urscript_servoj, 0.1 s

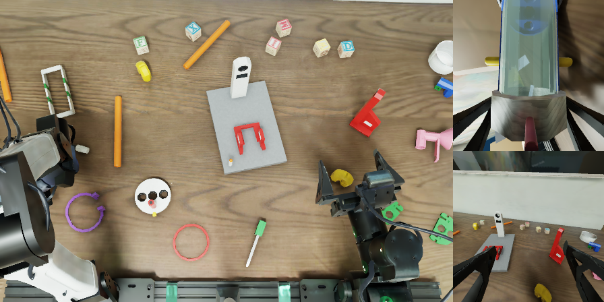R joints 2 1 2 -4 -7 -4, 242 -219 194, 99 16 -6, 17 -98 8, 101. L joints 18 104 46 -43 -65 -11, 179 472 76, -36 84 -41, 16 -38 -91, 94. Camera 40 33 856, 32 -3 -95, 0 -100 4
servoj([0.0329, 0.0201, 0.0277, -0.0631, -0.1284, -0.0771]) # right
rq_move(0) # right
servoj([0.3159, 1.8109, 0.8023, -0.7491, -1.1331, -0.1980]) # left
rq_move(17) # left

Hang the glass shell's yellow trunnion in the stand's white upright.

servoj([0.3143, 1.7344, 0.8635, -0.8663, -1.1360, -0.2024]) # left
rq_move(120) # left
